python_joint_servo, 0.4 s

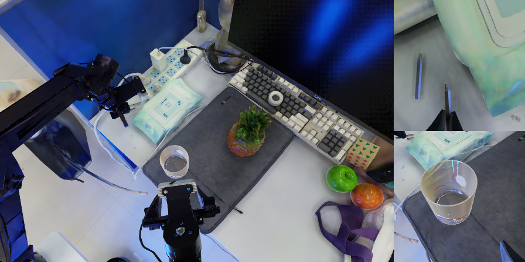R joints 49 109 77 -2 1 -1, 372 104 148, 56 60 -57, 74 -68 0, 87. L joints 15 127 105 -52 8 40, 479 416 47, 27 -8 -96, -42 -91 -4, 5. Camera 320 15 773, 30 23 -92, 61 -79 1
right.servo_j([0.853, 1.894, 1.346, -0.030, 0.015, -0.011])
right.gripper.move(0.087)
left.servo_j([0.266, 2.212, 1.831, -0.911, 0.142, 0.705])
left.gripper.move(0.005)

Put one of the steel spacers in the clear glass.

right.gripper.move(0.088)
left.servo_j([0.270, 2.185, 1.829, -0.904, 0.142, 0.709])
left.gripper.move(0.000)
